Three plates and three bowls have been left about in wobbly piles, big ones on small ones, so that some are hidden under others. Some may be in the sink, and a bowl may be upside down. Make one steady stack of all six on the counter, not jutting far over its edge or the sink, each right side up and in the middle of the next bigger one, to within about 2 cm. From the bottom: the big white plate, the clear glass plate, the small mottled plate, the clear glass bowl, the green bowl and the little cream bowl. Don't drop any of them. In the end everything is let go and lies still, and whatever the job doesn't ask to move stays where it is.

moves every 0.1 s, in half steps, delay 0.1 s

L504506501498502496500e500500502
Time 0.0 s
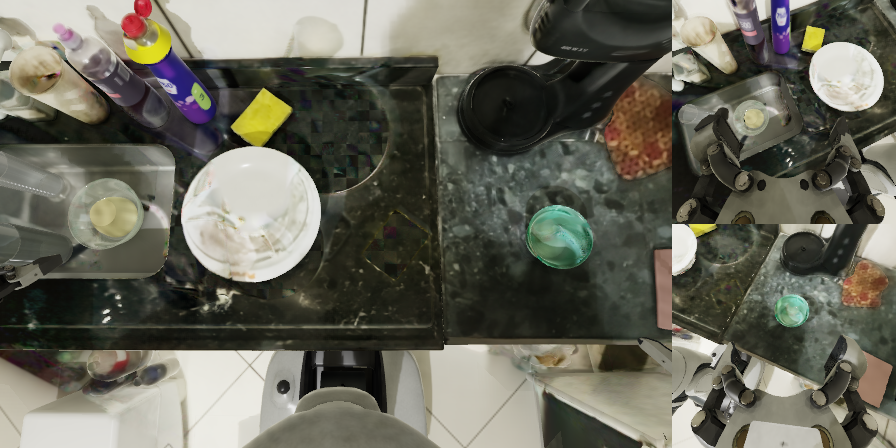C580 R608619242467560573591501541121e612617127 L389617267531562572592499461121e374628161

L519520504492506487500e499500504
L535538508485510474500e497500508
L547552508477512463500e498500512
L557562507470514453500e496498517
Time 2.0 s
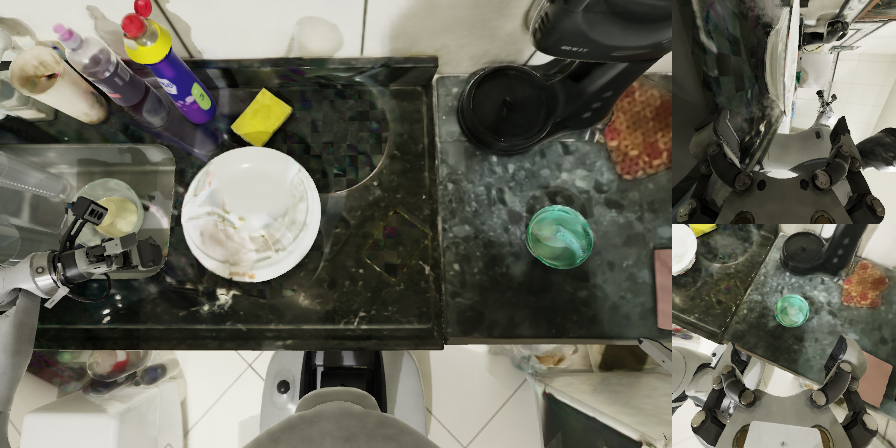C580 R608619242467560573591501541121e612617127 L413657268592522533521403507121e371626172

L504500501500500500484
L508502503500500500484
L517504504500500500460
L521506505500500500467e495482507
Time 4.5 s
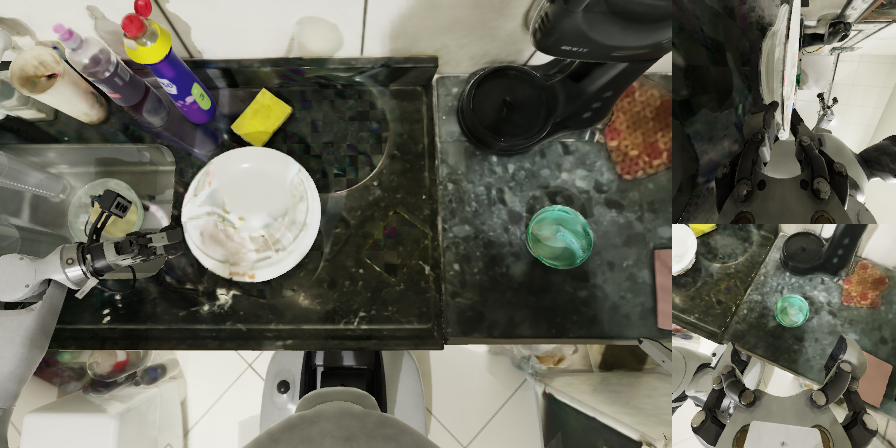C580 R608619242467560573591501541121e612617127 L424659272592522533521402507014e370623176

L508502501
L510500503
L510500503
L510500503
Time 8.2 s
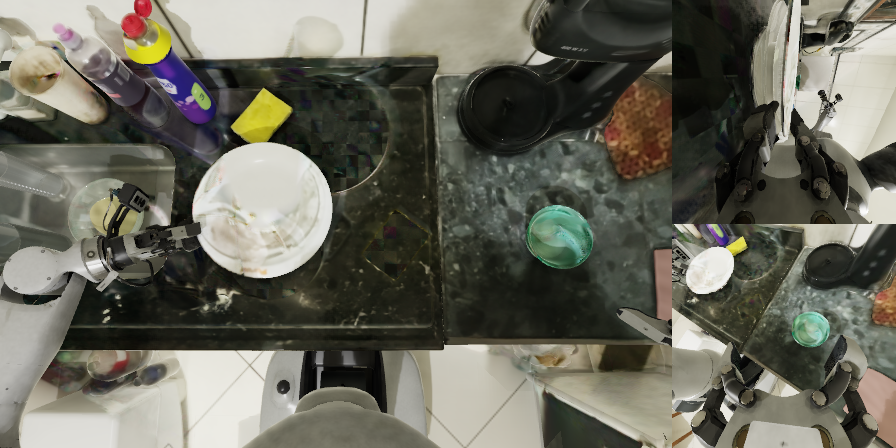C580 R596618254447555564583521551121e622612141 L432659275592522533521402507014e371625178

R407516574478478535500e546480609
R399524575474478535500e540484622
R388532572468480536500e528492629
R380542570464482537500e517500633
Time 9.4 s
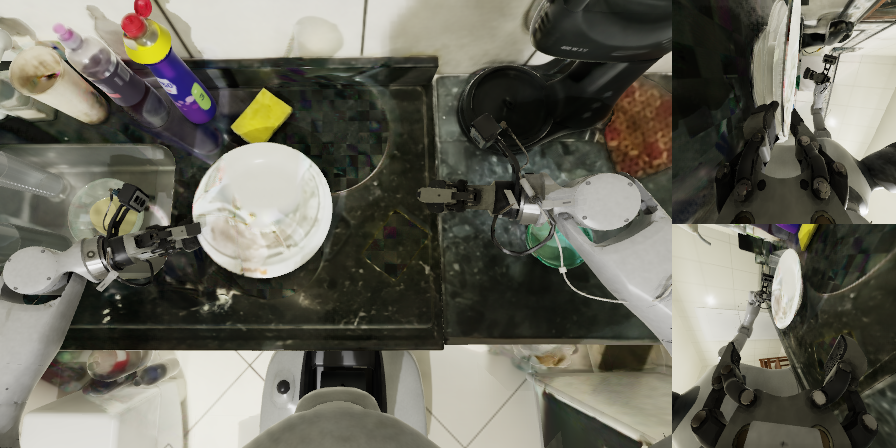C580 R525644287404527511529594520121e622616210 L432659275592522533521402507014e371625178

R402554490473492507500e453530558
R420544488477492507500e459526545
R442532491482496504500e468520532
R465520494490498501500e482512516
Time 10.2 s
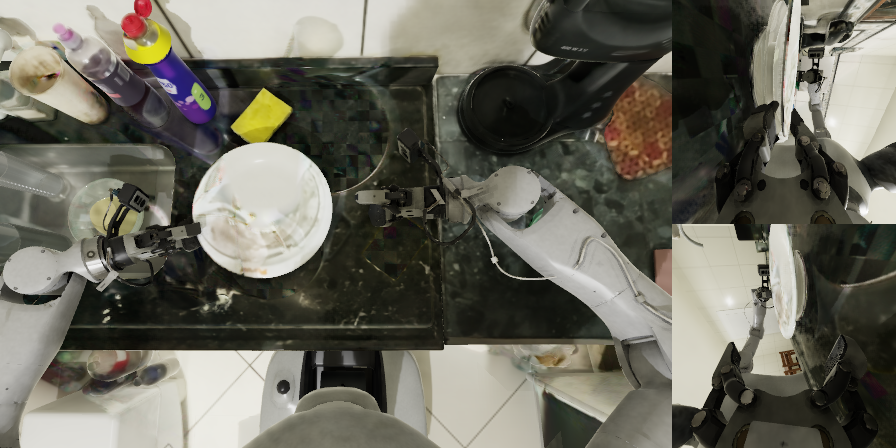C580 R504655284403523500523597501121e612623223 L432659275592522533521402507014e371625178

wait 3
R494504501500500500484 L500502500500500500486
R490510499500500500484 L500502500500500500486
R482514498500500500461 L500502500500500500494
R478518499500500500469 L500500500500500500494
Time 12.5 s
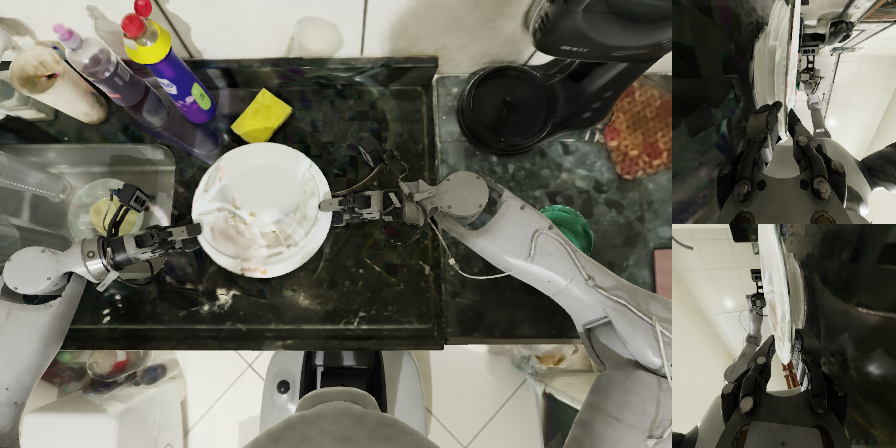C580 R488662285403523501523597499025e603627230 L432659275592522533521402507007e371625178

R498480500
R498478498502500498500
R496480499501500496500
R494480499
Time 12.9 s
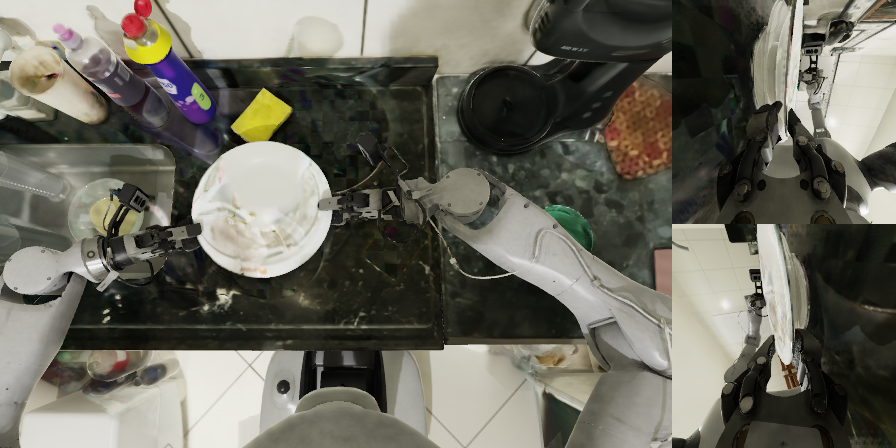C580 R488660285404527501527596499025e603625230 L432659275592522533521402507007e371625178

R494480499502498498500
R494484497
R490486497
R487492496
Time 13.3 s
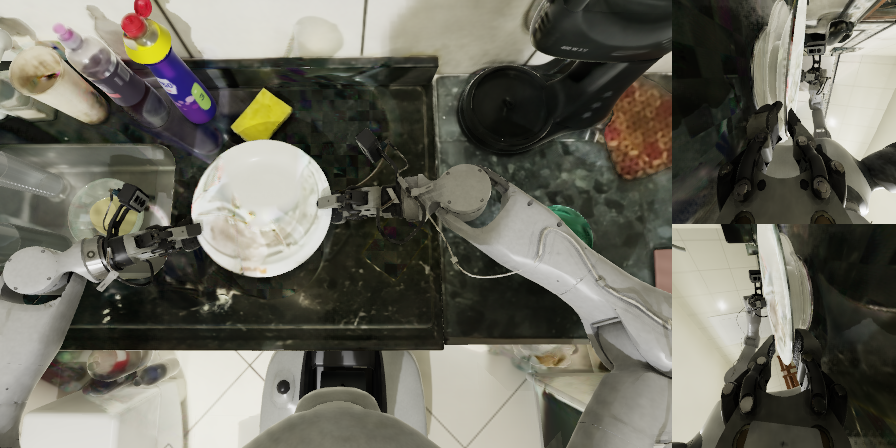C580 R487658285404529501529596499025e603624231 L432659275592522533521402507006e371625178

R487492496502498498500
R488494498
R489492495
R489494495
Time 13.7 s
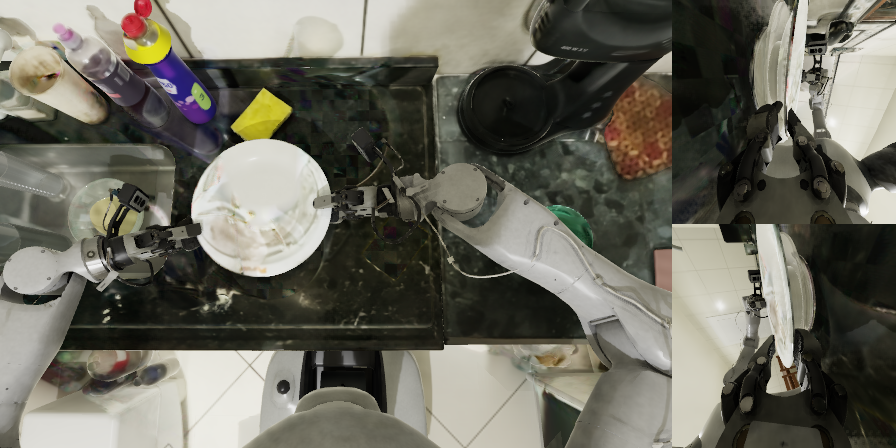C580 R486658285405530501530595500025e602624231 L432659275592522533521402507006e371625178

R490496497
R487496496
R488496498500500500500
R492498497
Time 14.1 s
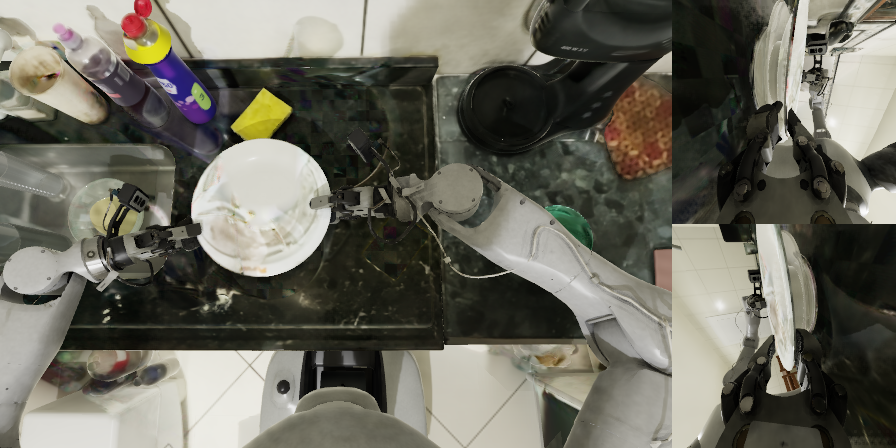C580 R484658285405531501531595500025e601624232 L432659275592522533521402507006e371625178

R494498497500498500485
R496498497502498500485
R496498497502498500481
R495496495500498502488
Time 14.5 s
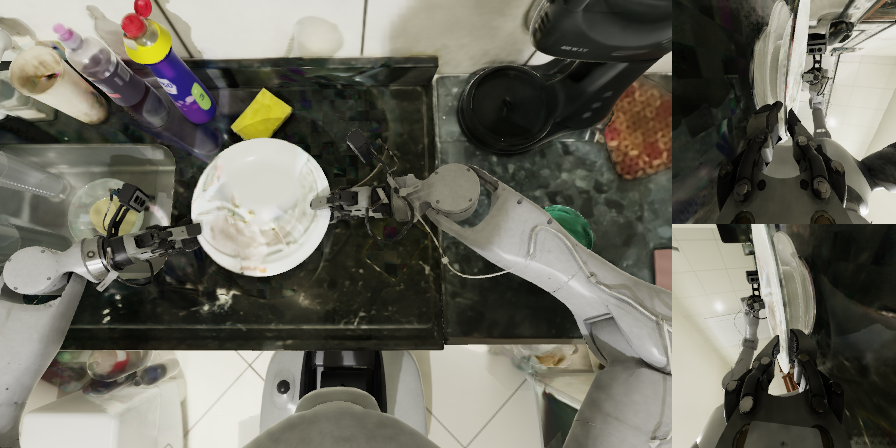C580 R484659285405532501532595499009e601624232 L432659275592522533521402507006e371625178

R495494495500498502495
R496494497500498502495
R496494497500498502495
R495494495
R495494495
R496494497
R496494497
R496494497
R496494497
R495494495
R496494497 L500500500500500500514
R496494497 L500500500500500500508
R498494496 L500500500500500500505
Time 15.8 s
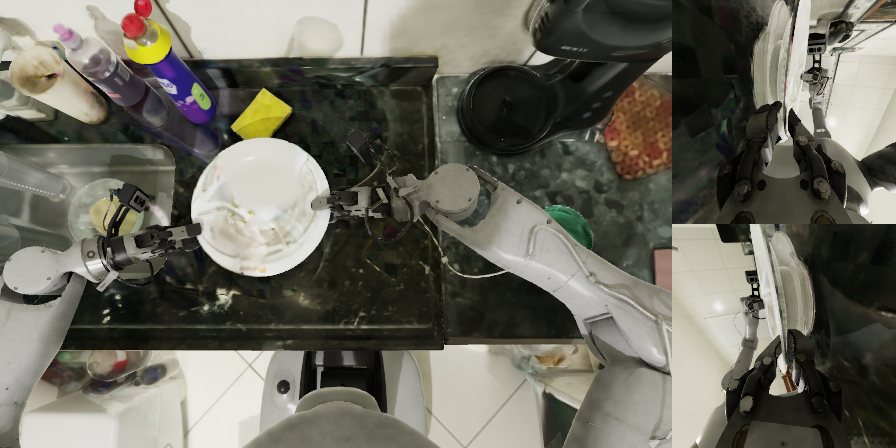C580 R484659285405532501532595499006e601624232 L432659275592522533521402507007e371625178

R500496498
hold
hold
R502498502 L500502500
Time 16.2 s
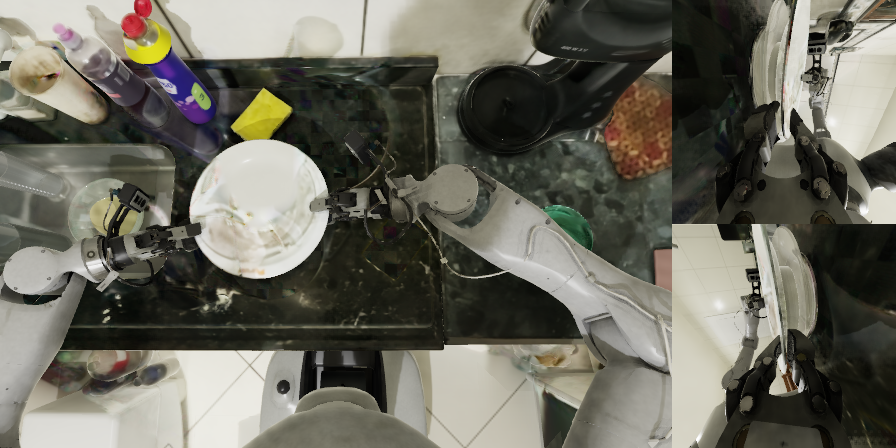C580 R483658284405531500531595500006e601624233 L432659275592522533521402507012e371625178

R502496502 L500504500
R500490502 L488502498
R500484502 L477498493
R500486502 L481498494
R502482502 L481502494497500504500
R504474501 L477502491495500509500
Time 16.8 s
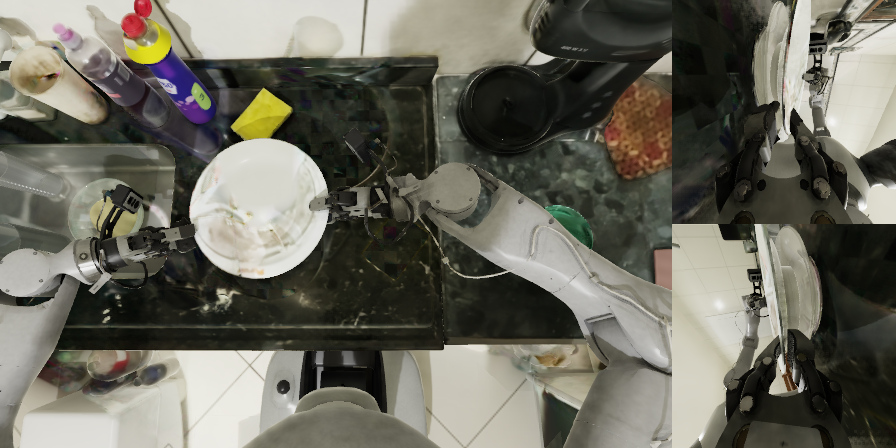C580 R483656284405531500531595500007e601623232 L429658274592522533521402507012e370623177

R504476503 L479500495497500506500
R510478503 L489504495497500510506
R516480498 L494506497494500515506
R518478500 L498504496494500515500
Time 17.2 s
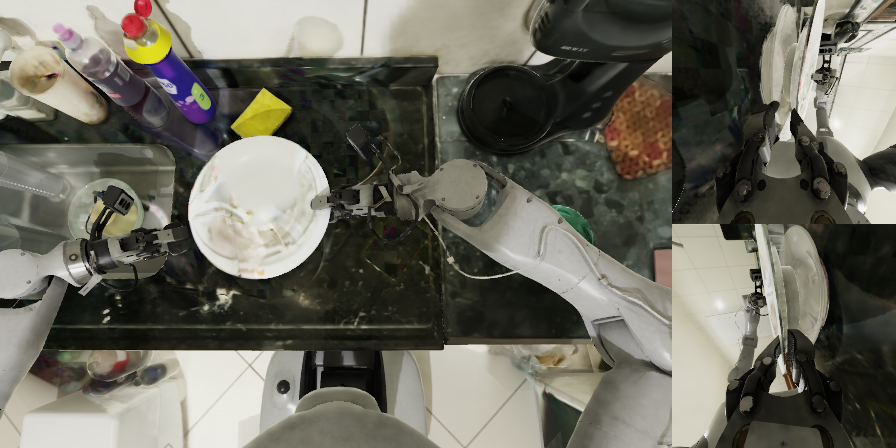C580 R484652284405531500531595500007e603621232 L426658273590529532527404510015e369617177

R518480500 L498504496496500513500
R516482500 L499506494496500513500
R512484500 L500504496495500511500
R512486502 L500504496495502509506
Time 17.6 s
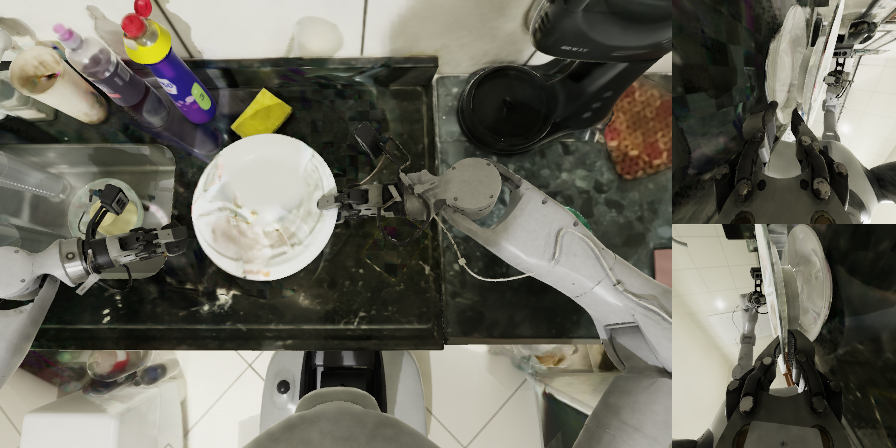C580 R487649283405531500531595500007e605620230 L426659273587537532535407512016e368611177

R512488500 L498502498497500506506
R512488500 L498502498497500508505
R510488501 L500504496497500508500
R510490503 L500504498497500506500
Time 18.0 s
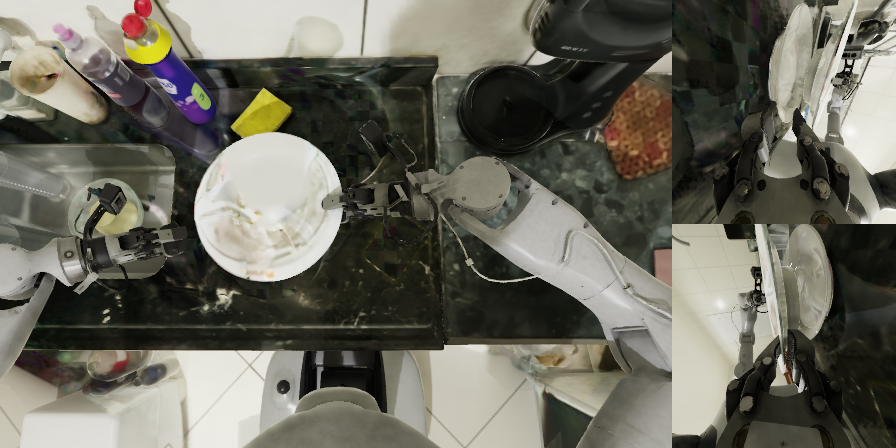C580 R489647283405531500531595500007e606619229 L425659272585543531540410514020e367608178

R510490501
R508490501 L500504498499502504500
R508490501 L500504498497500506500
R508492501 L500502498497500506500e500506496
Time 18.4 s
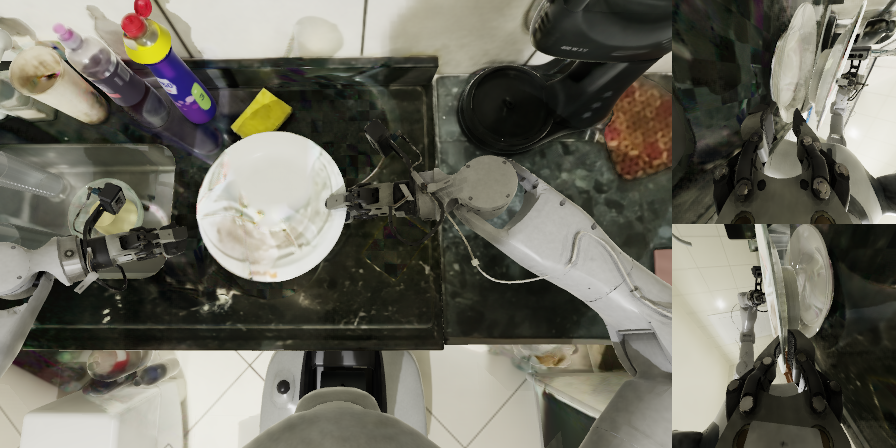C580 R491645283405531500531595500007e608618228 L425659272583547530544412516020e367607178

R506492501
R506492501 L500500498499500504500
R508492501 L498502498
R508492501 L500500498499502504500
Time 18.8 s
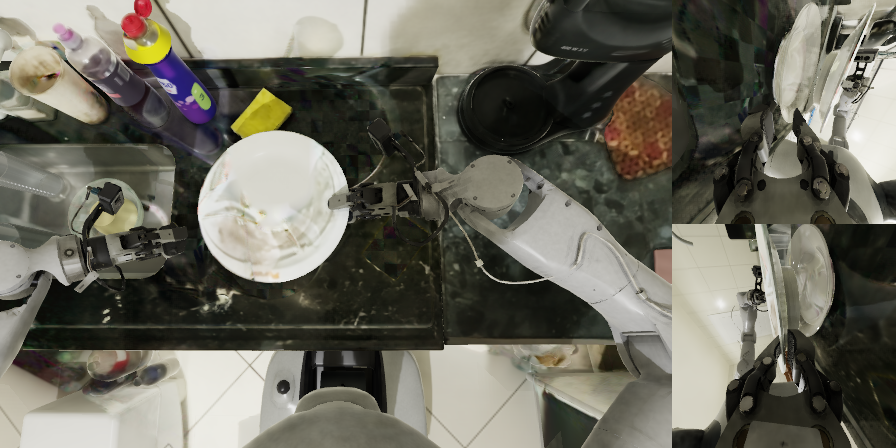C580 R492644283405531500531595500007e609618228 L425659272582550530547413517020e367608177

R508492501 L498502498497500506500
R504494501
R504494503 L498502498498500512505
R506492503 L496506497493500521505
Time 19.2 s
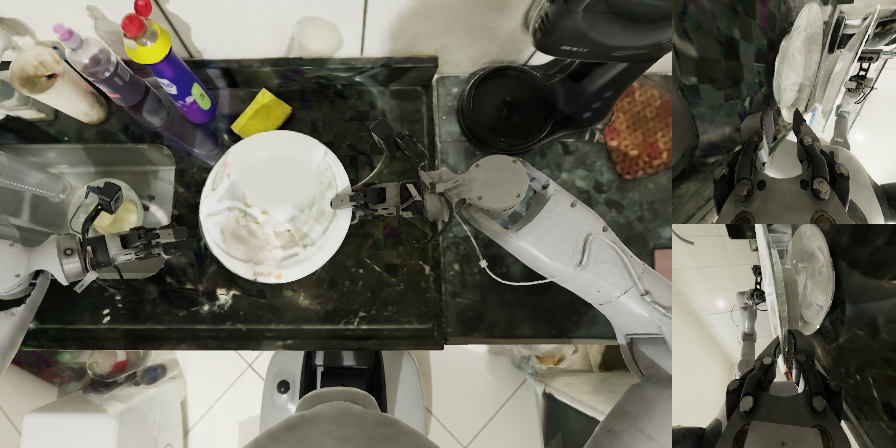C580 R493643282405531500531595500007e609617227 L425660272580553529550415518021e367608177

R506492503 L498498498494502519500
R504496501 L498498500497502510500
hold
hold
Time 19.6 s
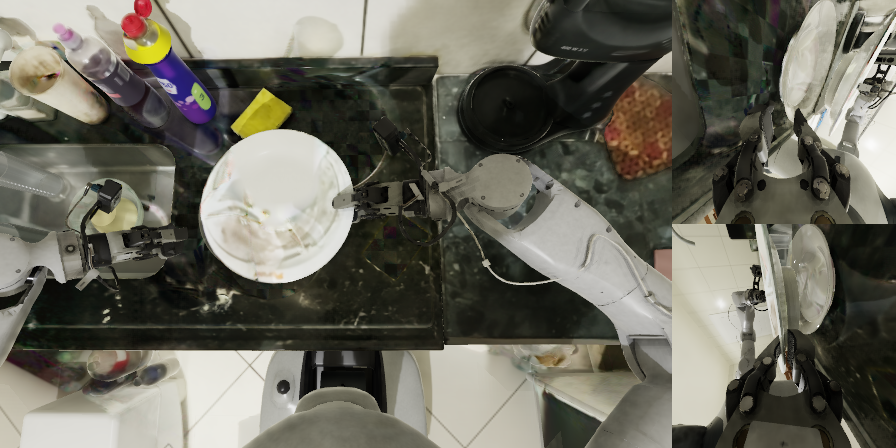C580 R494643282405531500531595500007e610617227 L424660271575561526558421520023e367606178

hold
hold
hold
hold
hold
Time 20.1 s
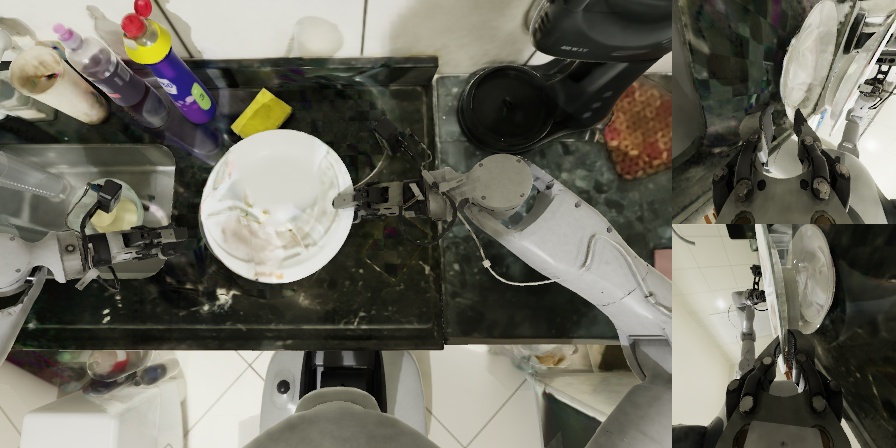C580 R494643282405531500531595500007e610617226 L424660272574562526558421521023e367606178

hold
R512500502e507500493
R546504500500504500495e527500472
R588510497500510500495e551498443
R624514489500514498495e566494415
R642516478500516496495e570490397
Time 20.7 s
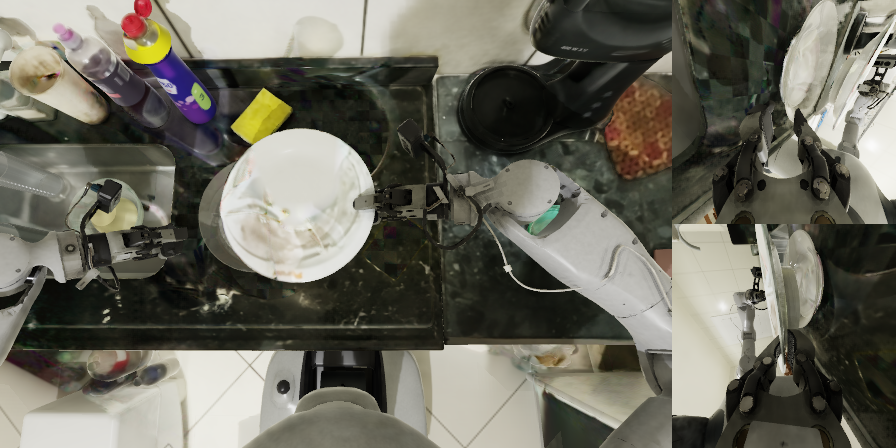C580 R506643282405531504531595498007e616616219 L424660272574562526558421521023e367606178

R647514467500516496495e564486385
R640514456499514494495e552482383
R619512453499514494495e539480390
R590510459498512496495e525482412
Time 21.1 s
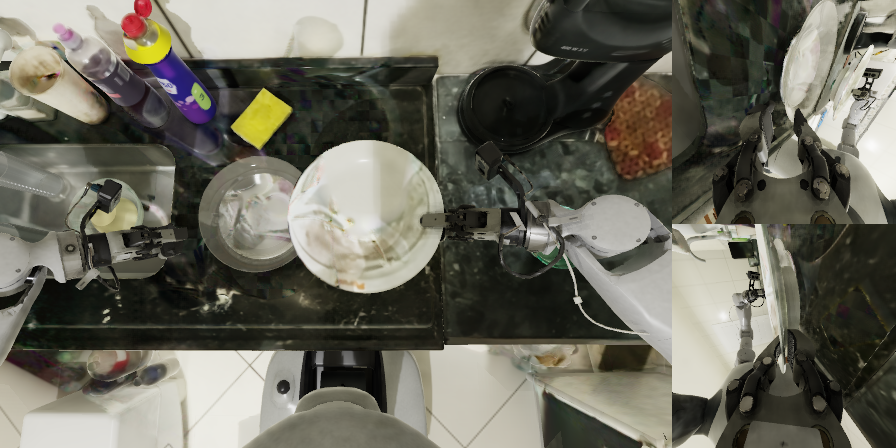C580 R534645274407534513533594495007e628614198 L424660272574562526558421521023e367606178

R555506471498506496495e513488444
R523506487e505496477
R503504496
R500504496
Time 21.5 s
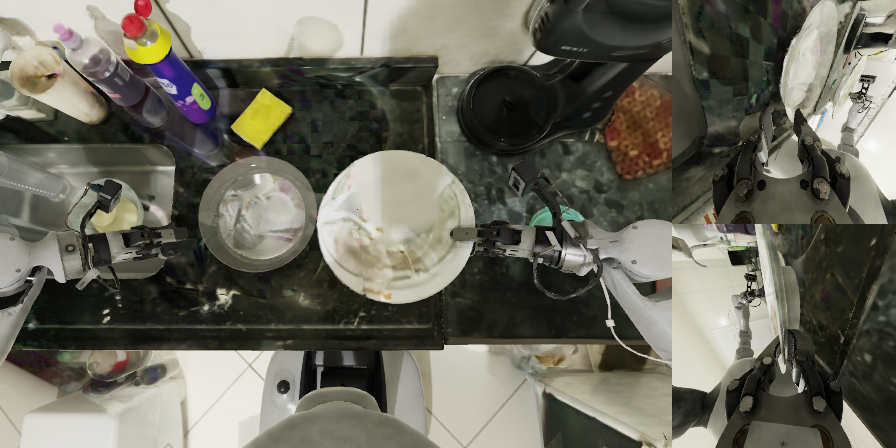C580 R544646270408535517535594493007e631611187 L424660272574562526558421521023e367606178

R500504496
R500504498
R500504498
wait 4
R500514500
R502526500
R502526500
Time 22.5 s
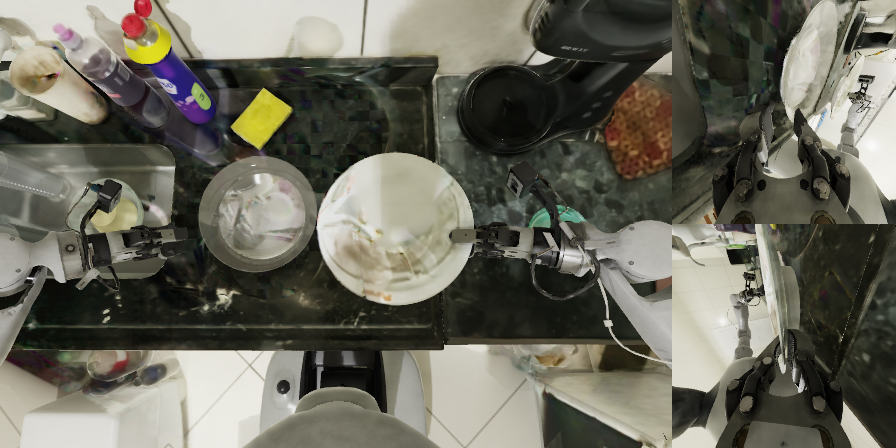C580 R544648269408536516535593493007e631612187 L424660272574562526558421521023e367606178

R502524502
R500526502
R500530502
R500530502
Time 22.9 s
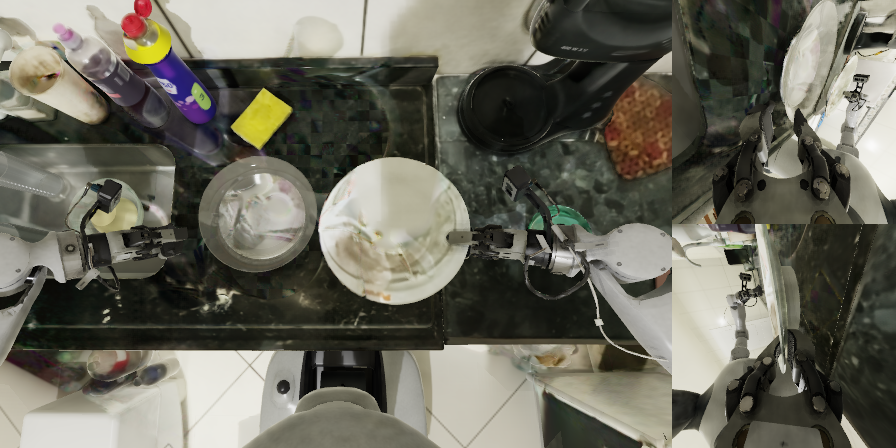C580 R544653269408536516535593493007e631613188 L424660272574562526558421521023e367606178

R500530502
R500530502
R500530500
R500530500
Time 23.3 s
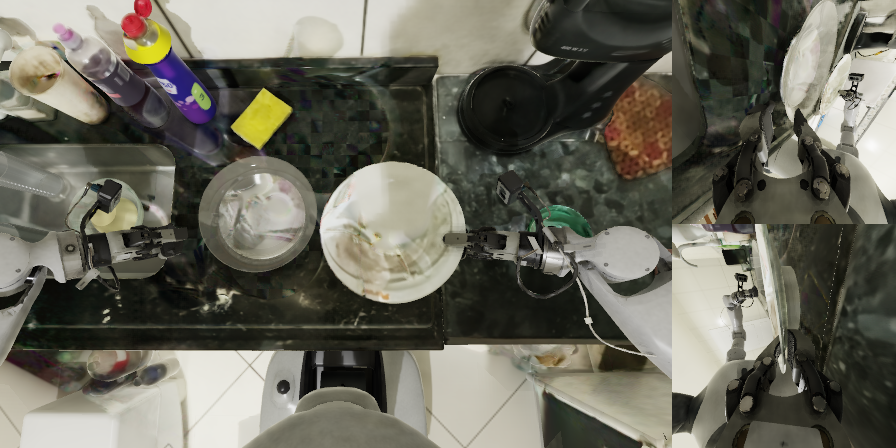C580 R544659269408536516535593493007e630614189 L424660272574562526558421521023e367606178

R500530500
R500526502
R504526501500500496495
R508530499499500492495
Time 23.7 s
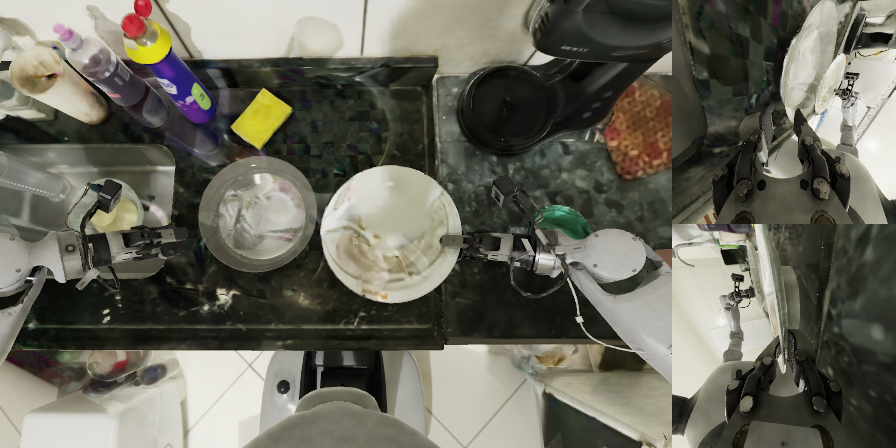C580 R544664269408536516535593493006e630615191 L424660272574562526558421521023e367606178

R508526499499502494495
R506522499
R506524499499500494496
R508524499497500494496
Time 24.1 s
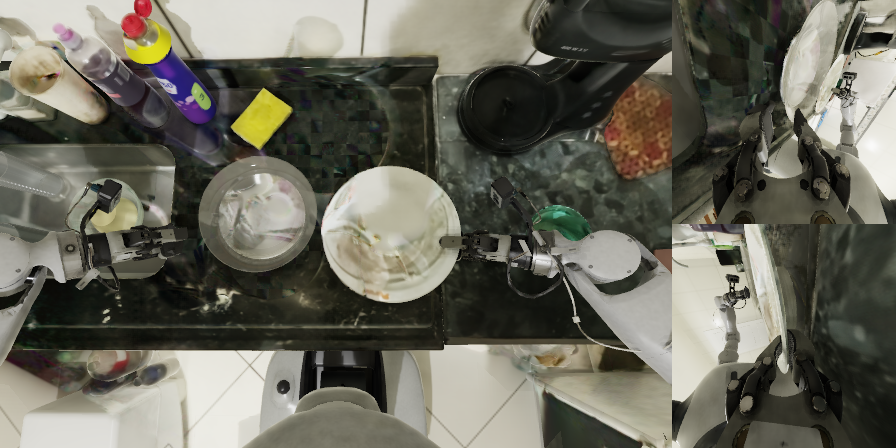C580 R545668269409538516538592494006e630615191 L424660272574562526558421521023e367606178

R506520499
R506516497498502496514
R506516497498502496513
R504512498498500498510
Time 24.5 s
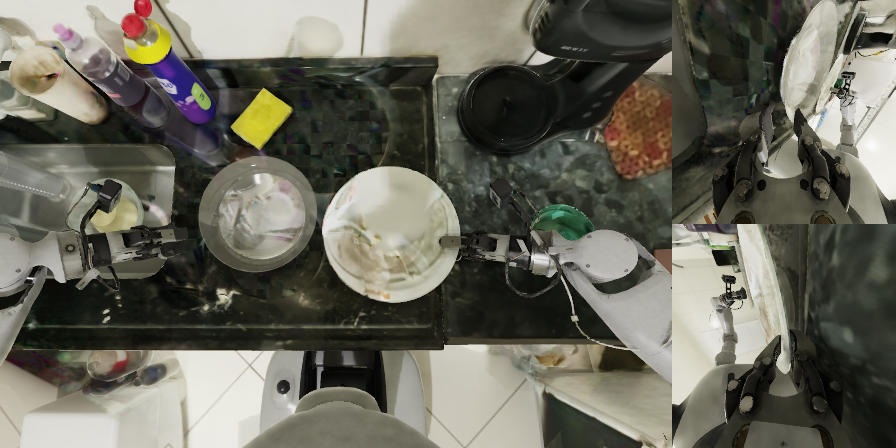C580 R545670270410540516539592493013e630615191 L424660272574562526558421521023e367606178

R504508498
R514502496
R524498495
R532494496
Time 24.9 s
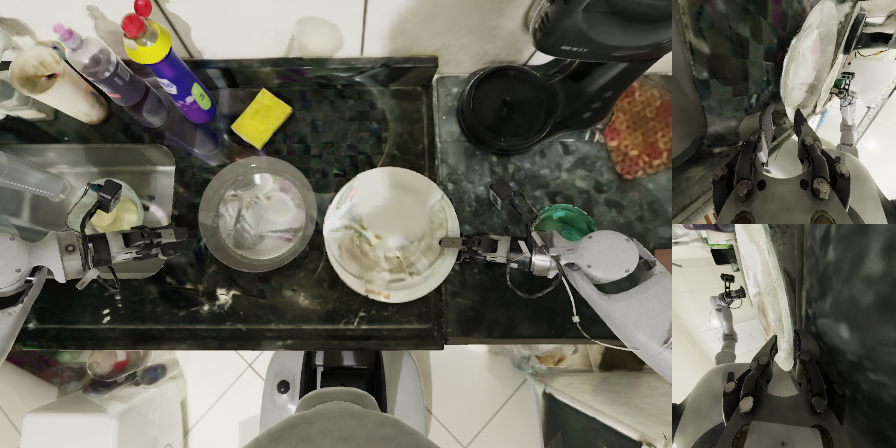C580 R547670269410540515539592493018e630615191 L424660272574562526558421521023e367606178

R532492498
R532488498
R530488498
R530452500
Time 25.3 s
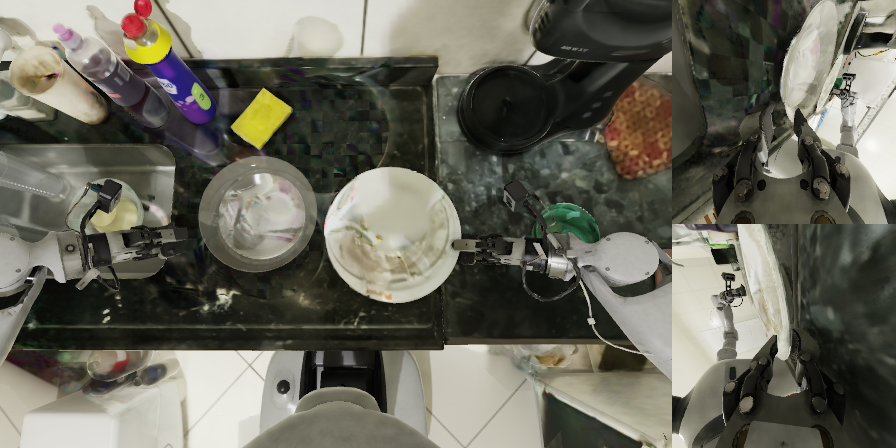C580 R552668267410540515539592492018e631613187 L424660272574562526558421521023e367606178

R530416498
R520392501504502500507
R514390500504502498507
R510396501504500500508
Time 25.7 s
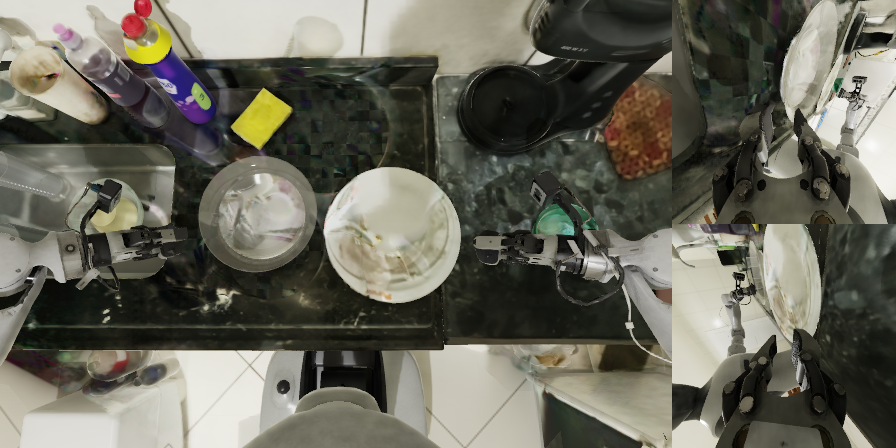C580 R557651267410540516540591491023e632611182 L424660272574562526558421521023e367606178

R510402501502500500505
R506444501
R502478502
hold
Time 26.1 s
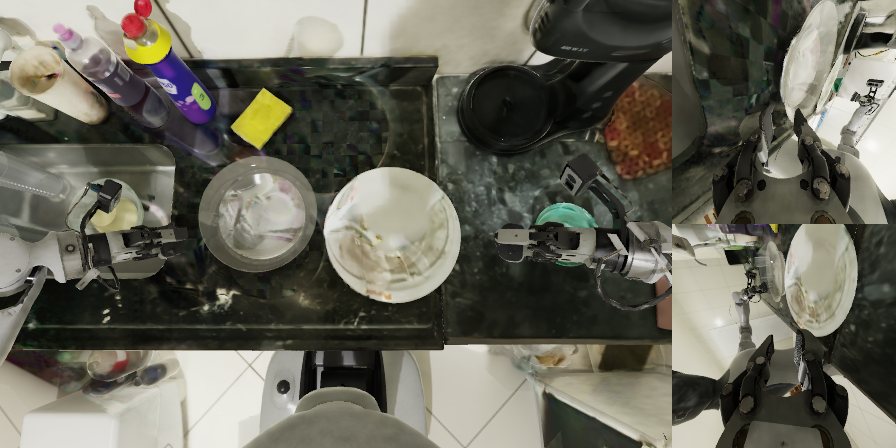C580 R558635267410540516539592493029e632609180 L424660272574562526558421521023e367606178

hold
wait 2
L517512506
L536524514
L541534507
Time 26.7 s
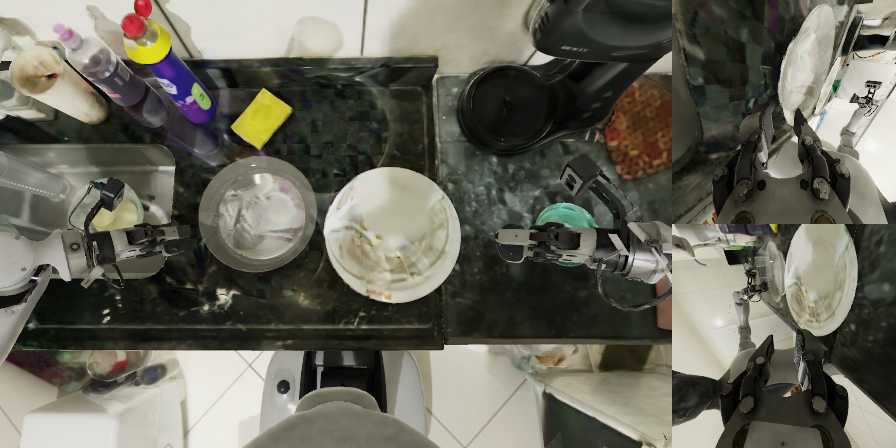C580 R558635267410540516540592492029e632609180 L425660273574561528557421520023e367604179

L537540503
L528534500
L520524501
L512514502
